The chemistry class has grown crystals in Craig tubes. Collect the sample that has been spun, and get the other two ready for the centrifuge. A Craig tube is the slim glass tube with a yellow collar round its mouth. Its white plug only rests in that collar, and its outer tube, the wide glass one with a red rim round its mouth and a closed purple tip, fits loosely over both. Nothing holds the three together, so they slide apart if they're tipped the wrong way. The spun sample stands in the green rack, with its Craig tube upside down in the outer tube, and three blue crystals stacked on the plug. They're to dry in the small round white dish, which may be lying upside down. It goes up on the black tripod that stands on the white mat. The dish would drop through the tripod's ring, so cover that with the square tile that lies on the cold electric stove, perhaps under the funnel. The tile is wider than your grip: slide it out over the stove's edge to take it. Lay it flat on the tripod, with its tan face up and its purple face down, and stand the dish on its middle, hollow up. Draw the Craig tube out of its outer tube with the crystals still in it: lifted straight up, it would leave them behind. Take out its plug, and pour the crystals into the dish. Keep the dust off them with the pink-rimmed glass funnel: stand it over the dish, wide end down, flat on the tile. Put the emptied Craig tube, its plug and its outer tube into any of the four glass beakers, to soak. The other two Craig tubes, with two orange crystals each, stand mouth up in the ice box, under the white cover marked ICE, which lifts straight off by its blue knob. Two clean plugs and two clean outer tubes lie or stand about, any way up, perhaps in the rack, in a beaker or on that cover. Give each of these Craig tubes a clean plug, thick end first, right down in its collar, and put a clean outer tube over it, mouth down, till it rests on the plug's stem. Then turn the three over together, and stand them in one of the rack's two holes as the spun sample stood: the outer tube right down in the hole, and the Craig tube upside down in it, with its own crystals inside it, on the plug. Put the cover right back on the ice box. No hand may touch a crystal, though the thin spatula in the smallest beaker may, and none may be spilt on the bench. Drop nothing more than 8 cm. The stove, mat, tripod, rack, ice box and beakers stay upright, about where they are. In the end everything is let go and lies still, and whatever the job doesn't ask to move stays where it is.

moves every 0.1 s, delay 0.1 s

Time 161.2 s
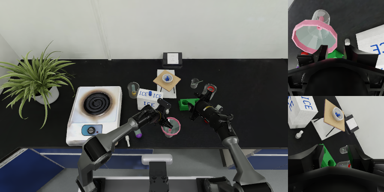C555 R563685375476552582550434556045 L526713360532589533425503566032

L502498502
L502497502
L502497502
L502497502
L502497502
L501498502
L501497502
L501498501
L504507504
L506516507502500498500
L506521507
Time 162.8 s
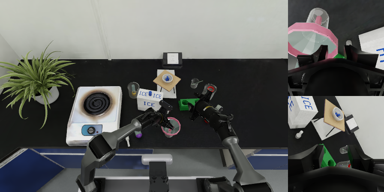C555 R563685375476552582550434556045 L529722363534587535425502566032

L498502501
L498501501
L498501501
L498501501
L498501500
L498501500
L498501501
L498501501
L498501500
L498501501
L498501501
L498500501
L498501500
L498500500
L498501501
L498500501
L498500501
L498500501
L498500501
L498500501
L498501500
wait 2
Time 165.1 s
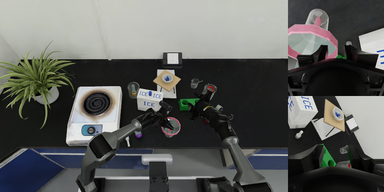C555 R563685375476552582550434556045 L529723363534587535425502566032

L499498501
L499498501
L499498501
L499498501
L499498501
L499498501
hold
L500500501
L500501500
L500501500500500500468
L500501500500500500468
L500500500500500500482
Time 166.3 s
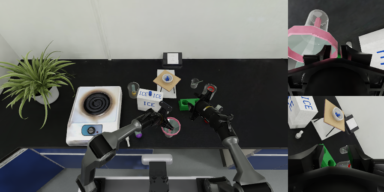C555 R563685375476552582550434556045 L529723363534587535425502566011

hold
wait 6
L500488500
L501477501501499499498
L501461500
L501447500
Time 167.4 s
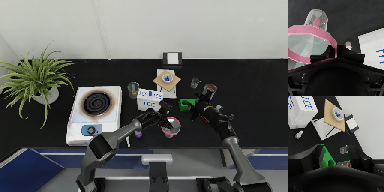C555 R563685375476552582550434556045 L529721363533588535425502566003

L500445500499498495498
L499448500498497493498
L499462502493492488498
L499472505489488482498
L500477509486484478498
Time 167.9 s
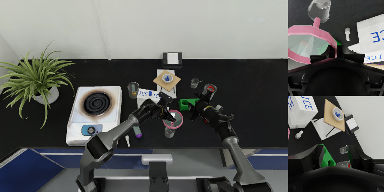C555 R563685375476552582550434556045 L529704365537586535422509562003

L502478512485483476498
L505477515486482474498
L508475517487482473498
L511474519487481473498
L513476520486482474498
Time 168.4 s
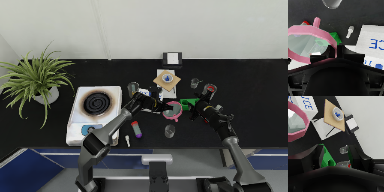C555 R563685375476552582550434556045 L528700371551580530416541536003

L516478521486482474498
L519480522486482475498
L521481522485482475498
L522481522485482475498
L522482521485482475498
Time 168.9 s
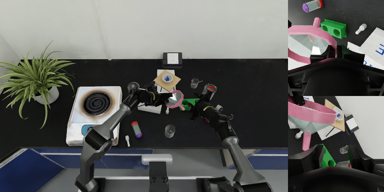C555 R563685375476552582550434556045 L533696380564570531426568500003

L521482520485482475498
L518481511488486480498
L514480502491490484498
L510479498496494488498
L508479498499497491498
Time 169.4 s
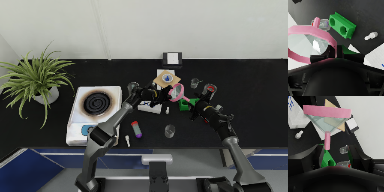C555 R563685375476552582550434556045 L537697385569564534440577477003

L507480497500499492498
L507480496500500493498
L507480496500500493498
L507480496500500493498
L507480496501500493498
L507480496501500493498
L507480496501500493498
L507481496501500493498
L507481496500500493498
L507480496501500494498
L507480496501500494498
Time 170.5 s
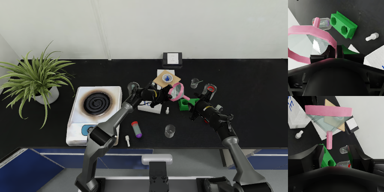C555 R563685375476552582550434556045 L537697386569563535442577474003

L507480496501500493498
L507480496501500494498
L507480496501501494498
L507480496501501494498
L507480496501501494498
L507480496501501494498
L507480496501501494498
L507480496501501494498
L507480496501501494498
L506483496501501495498
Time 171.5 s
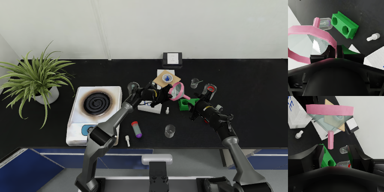C555 R563685375476552582550434556045 L537696386570562535443578474003

L504488496501501496498
L502492497
L501496498
hold
hold
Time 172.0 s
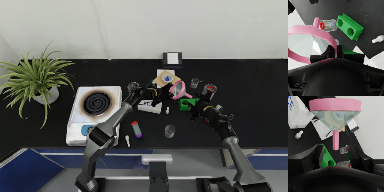C555 R563685375476552582550434556045 L539692385573559534446581475003

hold
hold
hold
hold
hold
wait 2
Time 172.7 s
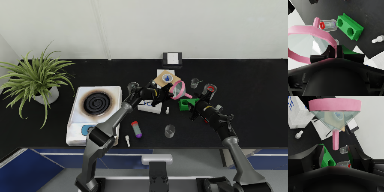C555 R563685375476552582550434556045 L538692385573559535446581475003

hold
R496506510
R493510518500501500500
R492512522
R495506515
R497503513
